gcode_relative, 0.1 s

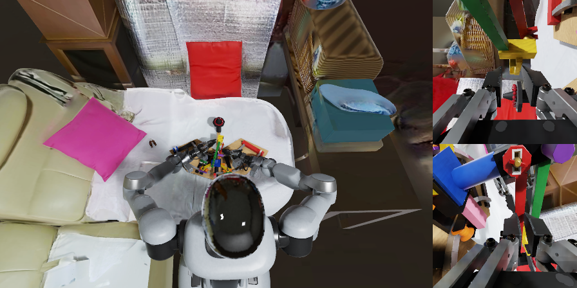R 530 -12 170, 46 88 -10, 36 -9 93, 10. L 596 37 168, 53 -85 -1, -3 -1 -100, 27. Camera -80 34 1396, 47 -1 -88, -2 -100 -1

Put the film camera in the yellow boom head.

T1 G91 G1 X0.0 Y0.0 Z0.0 A0.0 B0.0 C0.0 S0.0
T2 G91 G1 X-1.3 Y1.7 Z1.3 A0.0 B0.0 C0.0 S27.0
